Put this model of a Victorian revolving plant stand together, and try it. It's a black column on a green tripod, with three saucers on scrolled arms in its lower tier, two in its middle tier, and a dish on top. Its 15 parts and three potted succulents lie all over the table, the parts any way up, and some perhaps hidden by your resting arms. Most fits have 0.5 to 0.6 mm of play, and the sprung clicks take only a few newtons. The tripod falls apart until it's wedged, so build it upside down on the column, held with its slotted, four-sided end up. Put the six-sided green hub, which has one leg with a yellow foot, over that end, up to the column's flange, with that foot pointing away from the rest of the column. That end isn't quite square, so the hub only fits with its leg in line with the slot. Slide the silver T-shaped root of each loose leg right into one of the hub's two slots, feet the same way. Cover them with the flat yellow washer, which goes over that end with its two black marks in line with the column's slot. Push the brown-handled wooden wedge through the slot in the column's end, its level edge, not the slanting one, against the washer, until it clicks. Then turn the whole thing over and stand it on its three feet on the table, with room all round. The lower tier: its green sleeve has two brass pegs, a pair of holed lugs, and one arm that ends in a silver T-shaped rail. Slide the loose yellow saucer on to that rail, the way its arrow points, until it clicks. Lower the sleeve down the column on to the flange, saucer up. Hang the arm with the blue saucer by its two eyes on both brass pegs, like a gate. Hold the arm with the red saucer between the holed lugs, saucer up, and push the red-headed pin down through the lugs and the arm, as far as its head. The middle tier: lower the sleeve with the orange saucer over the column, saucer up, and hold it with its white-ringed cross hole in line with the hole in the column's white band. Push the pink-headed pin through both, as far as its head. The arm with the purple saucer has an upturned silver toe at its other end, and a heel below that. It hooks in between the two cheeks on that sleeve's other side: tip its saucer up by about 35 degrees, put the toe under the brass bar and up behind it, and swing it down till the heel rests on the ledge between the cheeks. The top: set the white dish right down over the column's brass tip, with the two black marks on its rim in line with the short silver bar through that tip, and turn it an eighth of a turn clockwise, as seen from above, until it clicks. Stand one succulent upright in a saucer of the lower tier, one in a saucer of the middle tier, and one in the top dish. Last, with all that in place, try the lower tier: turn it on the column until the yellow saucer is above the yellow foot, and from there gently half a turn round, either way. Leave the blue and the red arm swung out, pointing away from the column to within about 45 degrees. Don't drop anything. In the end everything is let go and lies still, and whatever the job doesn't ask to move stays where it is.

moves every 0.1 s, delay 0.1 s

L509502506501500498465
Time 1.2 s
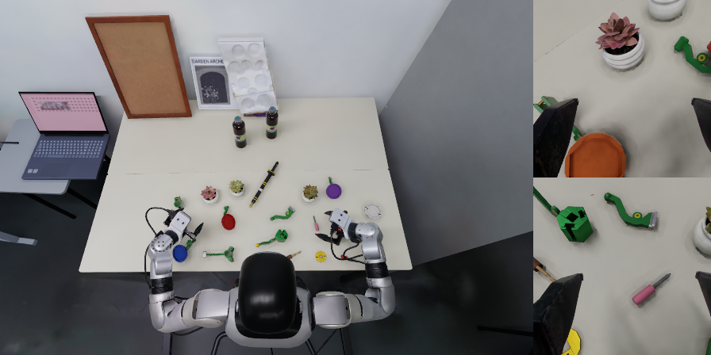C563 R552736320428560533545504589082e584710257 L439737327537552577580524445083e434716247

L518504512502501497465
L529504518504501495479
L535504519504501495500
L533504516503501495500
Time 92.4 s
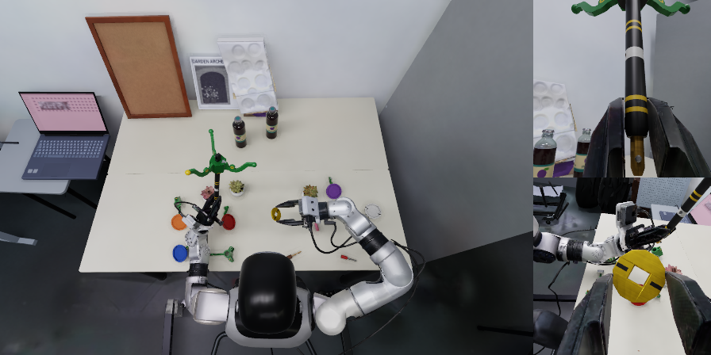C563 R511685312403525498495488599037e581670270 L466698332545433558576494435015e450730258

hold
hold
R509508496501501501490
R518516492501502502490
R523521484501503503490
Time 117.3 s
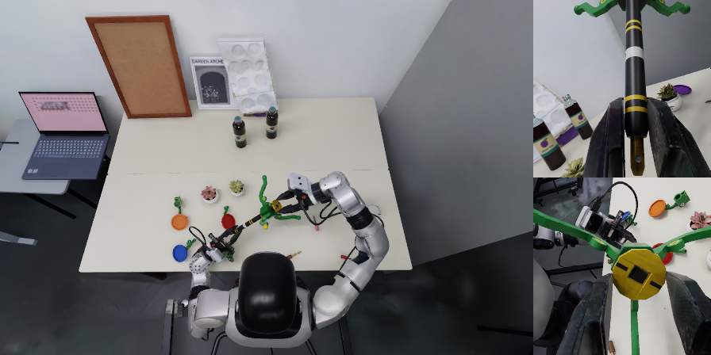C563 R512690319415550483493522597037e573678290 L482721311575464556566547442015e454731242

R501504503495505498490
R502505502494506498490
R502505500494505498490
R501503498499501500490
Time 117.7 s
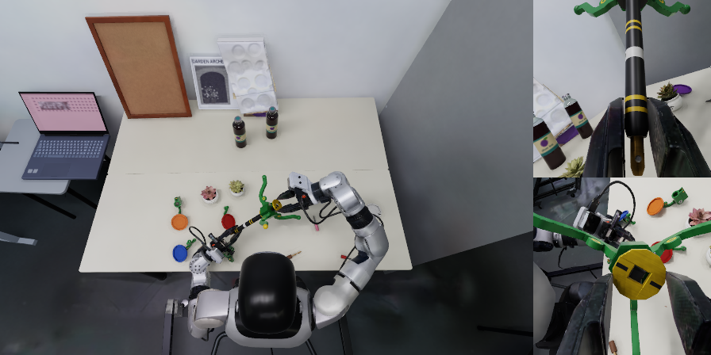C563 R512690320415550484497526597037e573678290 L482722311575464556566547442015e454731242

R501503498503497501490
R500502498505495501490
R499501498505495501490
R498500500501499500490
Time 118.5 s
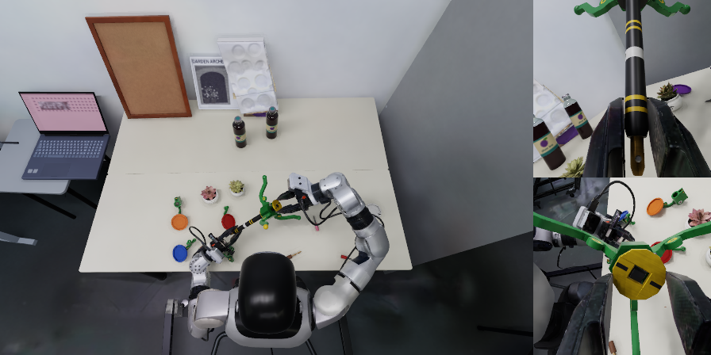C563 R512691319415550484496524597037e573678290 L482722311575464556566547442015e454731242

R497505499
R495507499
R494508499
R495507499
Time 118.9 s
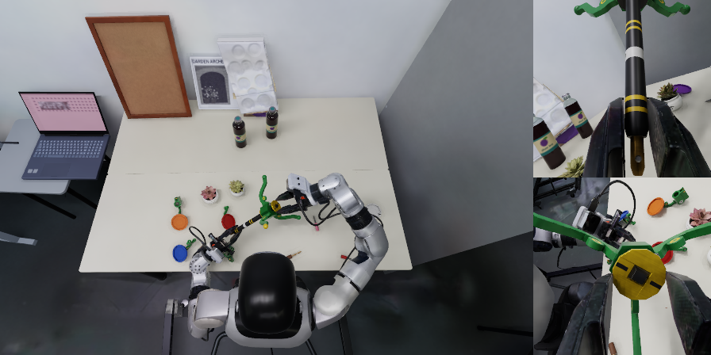C563 R511692319415550484496524597037e573679290 L482722311575464556566547442015e454731242

R495506499
R495507498
R496506499
R498503499
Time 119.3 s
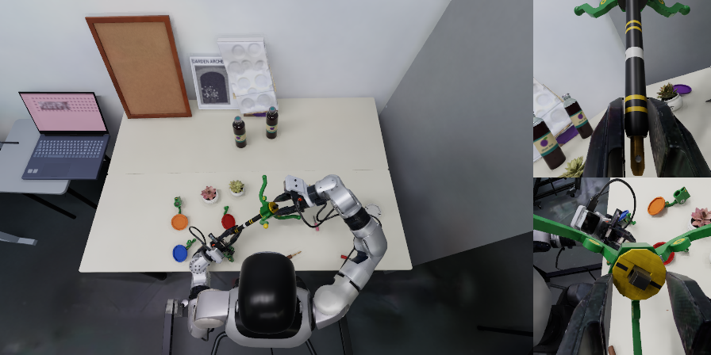C563 R510693319415550484496524597037e573680290 L482722311575464556566547442015e454731242

R499502500
R499502500
R499502500
R499502500
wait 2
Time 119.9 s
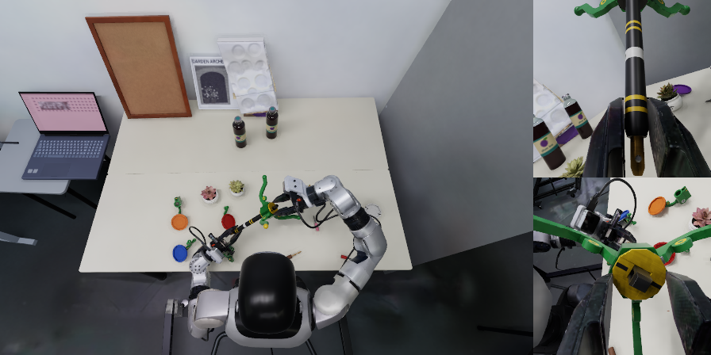C563 R509694319415550484496525597037e573680290 L482722311575464556566547442015e454731242

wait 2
R500500500501500500526
R500500500501500500526
R500500500500500500521
hold
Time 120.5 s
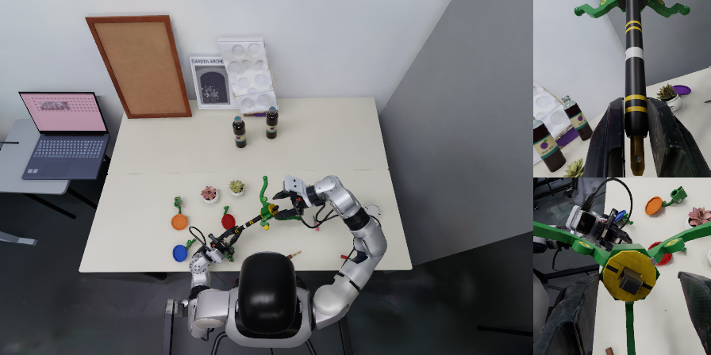C563 R509694319415550485497524597061e573680290 L483721311575464555566548442015e454731242

R510494501 L499501501
R520488504
R529494504502500499500
R532504503503499498500
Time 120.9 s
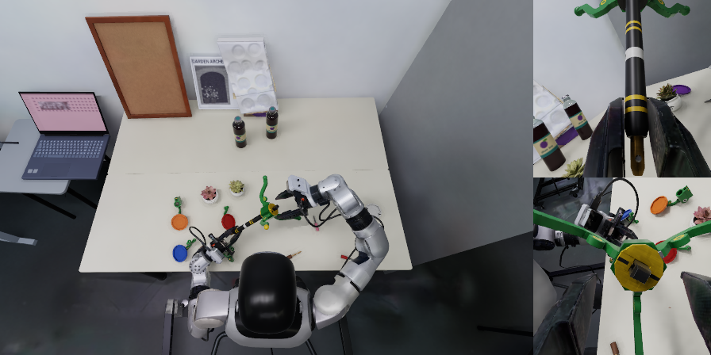C563 R514692319415550483495525597061e575680288 L482721311575464556566548442015e454731242

R532517498504498497485
R530525495505497497485
R528528493506497497491
R523530492506496497500
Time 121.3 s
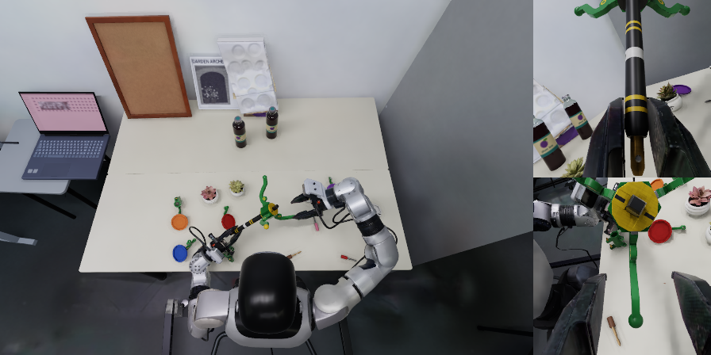C563 R526700317417553484495522597047e580682282 L482721311575464556566547442015e454731242

R520530493506496497500
R519532495506496497500
R516534492506493496500
R513536489507491496500
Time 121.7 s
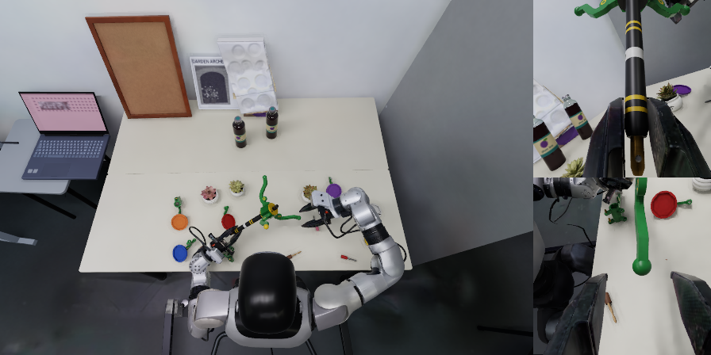C563 R532710315419556483492518598046e583685277 L482721311575464556566547442015e454731242

R511537487507490496500
R510536485507489496500
R510535483507488497500e504504492
R509536481507488497500e503504493
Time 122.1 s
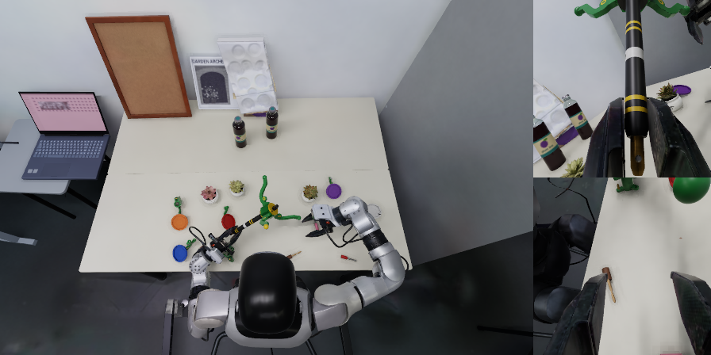C563 R536723310424561478482513597046e585689274 L482721311575464556566547442015e454731242

R506538480506489497500
R502539481506490496500
R499535482506489497500
R499524487504492498500
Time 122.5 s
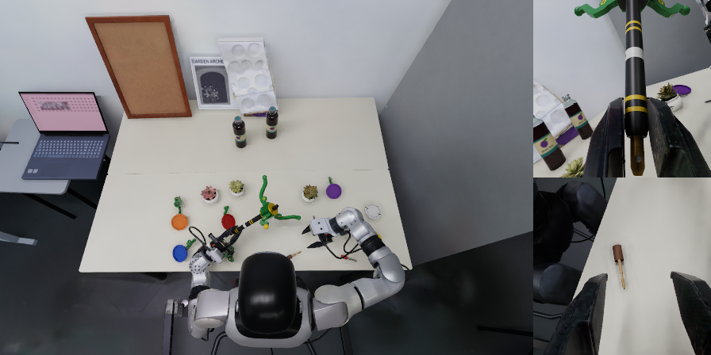C563 R537737303430566472468506595046e585692272 L482721311575464556566547442015e454731242

R496519491504494498500
R494518493503495498500
R492518492503494498500
R494515492502495498500
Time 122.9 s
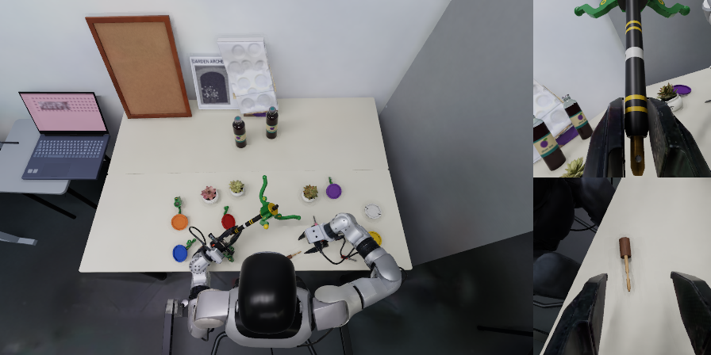C563 R534743301433568470461503592046e585695273 L482721311575464556566547442015e454731242

R496513493501496498500
R496511493501497499500
R496510494501497499500
R497509495
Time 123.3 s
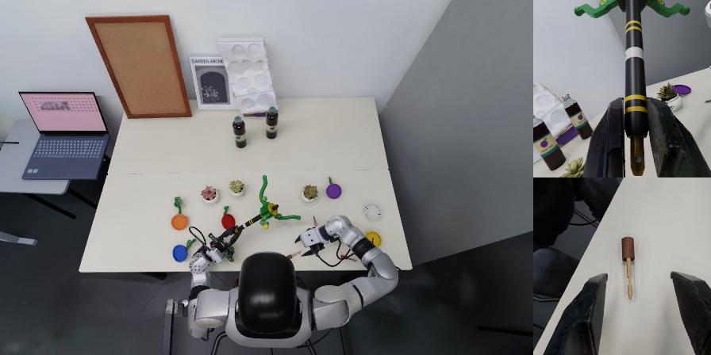C563 R533747300435570469458502591046e584697274 L482721311575464556566547442015e454731242

R496508494500497499500
R497508494
R498506495
R500504496
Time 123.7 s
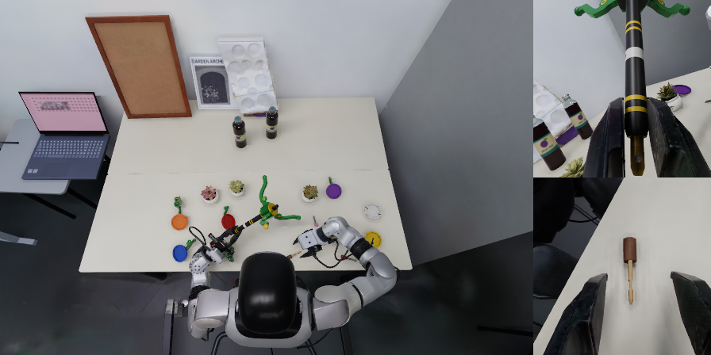C563 R531749299437571469456501590046e583698274 L482721311575464556566547442015e454731242

R500502497
R500502497
R500502497
R501502497
R500501498
hold
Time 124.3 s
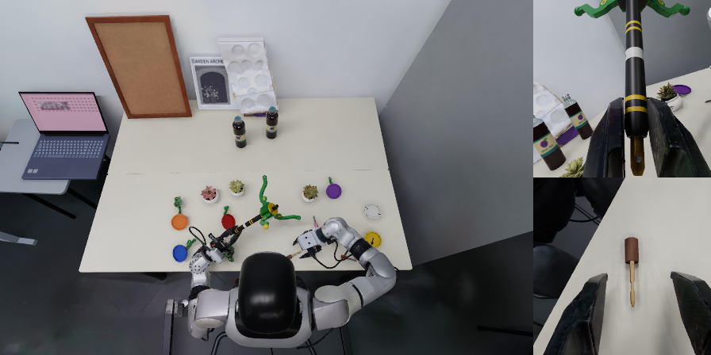C563 R531750298437571468456501590046e583699274 L482721311575464556566547442015e454731242

hold
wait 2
R497504497501499500500
R493508495
R491511493
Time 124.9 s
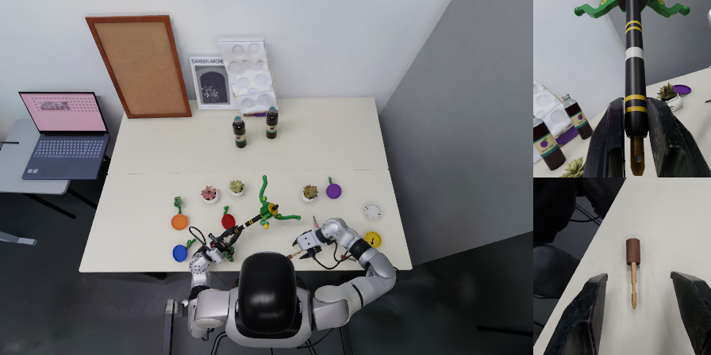C563 R530751297437571468455501589046e583699274 L482721311575464556566547442015e454731242

R490512493
R492511494
R493510495500499499500
R494508496
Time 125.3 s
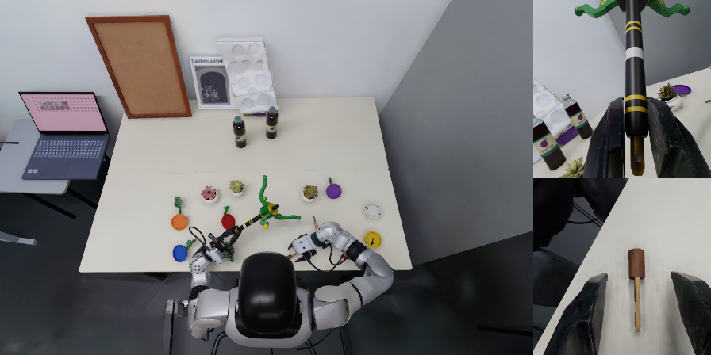C563 R527754296437571468455501589046e582701274 L482721311575464556566547442015e454731242

R494507496
R494507496
R494507496
R496505497
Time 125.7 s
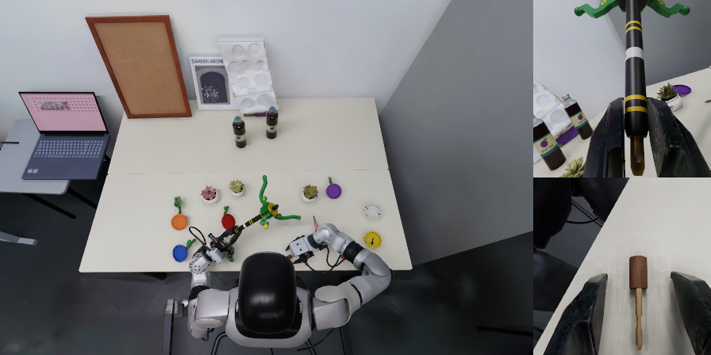C563 R525757294438571468454501589046e581703275 L482721311575464556566547442015e454731242

R499503498
R500501499500500500460
R500501499500500500460
R500500499500500500468
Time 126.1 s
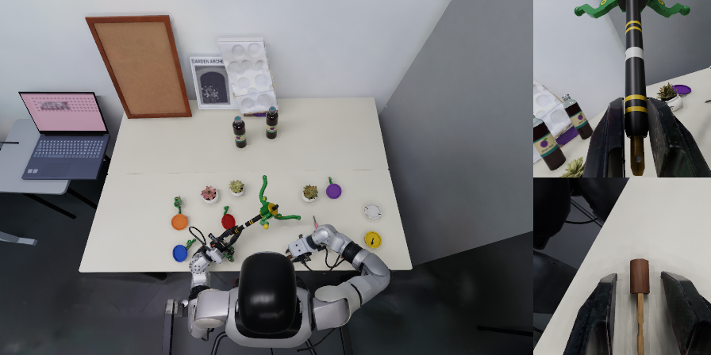C563 R525757294438572468455501589022e581703275 L482721311575464556566547442015e454731242

R500500499499500500487
R500500499499500500489
R500500500500500500489
R500500500500500500489
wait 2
R500497500
R500494500
R502486501
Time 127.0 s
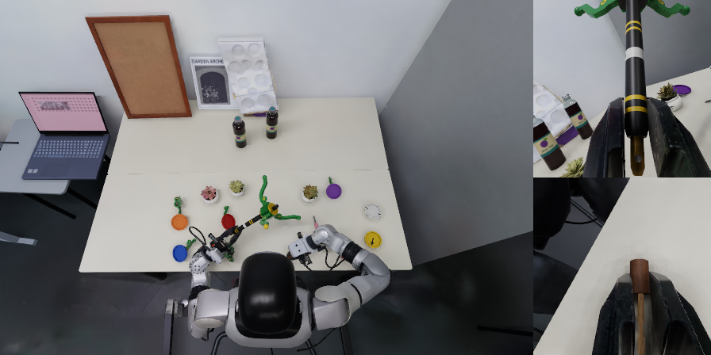C563 R525757294438572468455501589012e581703275 L482721311575464556566547442015e454731242

R504480504
R505472506
R506468506
R503477504
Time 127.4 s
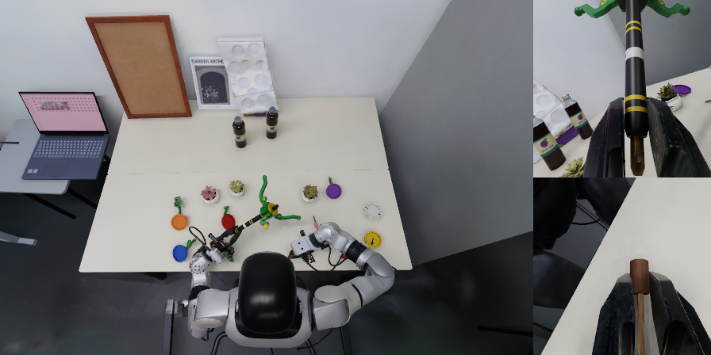C563 R527751295439572467455502589012e583700274 L482721311575464556566547442015e454731242

R500488502
R498495501
R499496502
R499497502
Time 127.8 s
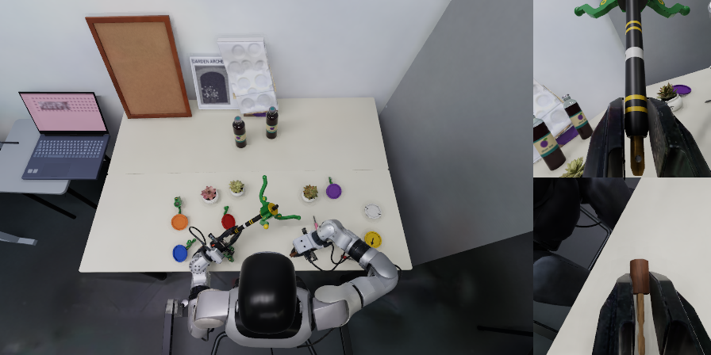C563 R528747295438571467454502589012e584697274 L482721311575464556566547442015e454731242

R499497502
R500498502
R500498501
hold
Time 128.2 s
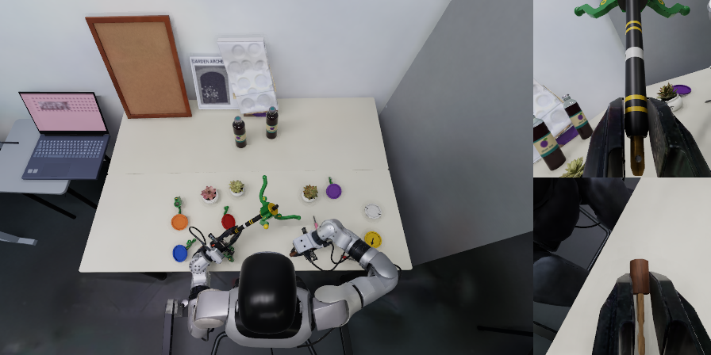C563 R528747295438571467455501589012e584697274 L482721311575464556566547442015e454731242

hold
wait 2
R499501504503498499490 L490493503502497497490
R499502507507496498490 L481485505504494495490
R500505510511494497490 L470478507507490492490
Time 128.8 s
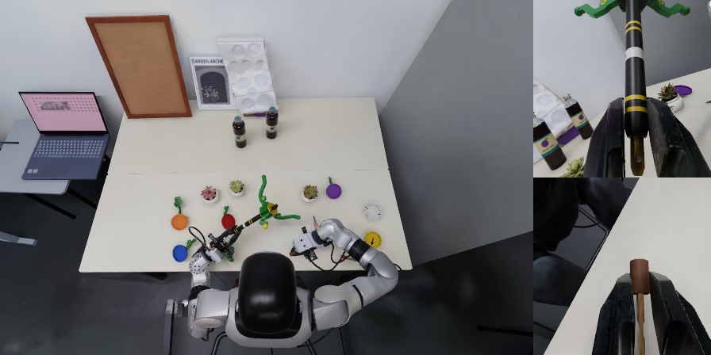C563 R527746296439572468454500589012e584697274 L481721311573463557568546443015e454731242

R500506512512493496490 L465474509509488492490
R499506511511493496490 L468476507509490493490
R500506512512493495490 L465479507508489492490
R501507513514492495490 L463480506508487492490
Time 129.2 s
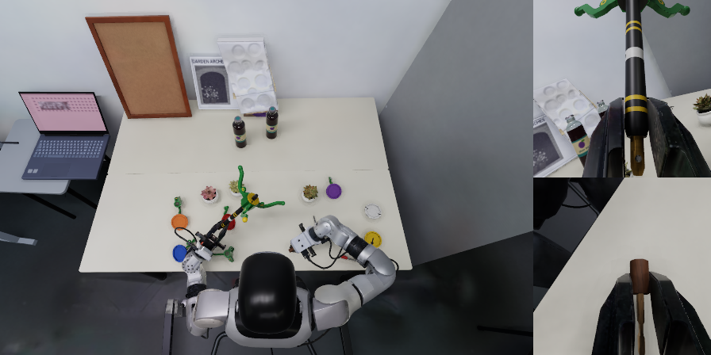C563 R527747300444578473446490584012e582697276 L471713314562451562578544456015e453731244

R500506512512493496490 L466483505508488492490
R500506511512493496490 L465485504507488495490
R499506512512493496490 L462486504507487497490
R499505512513492496490 L460486504507486498490
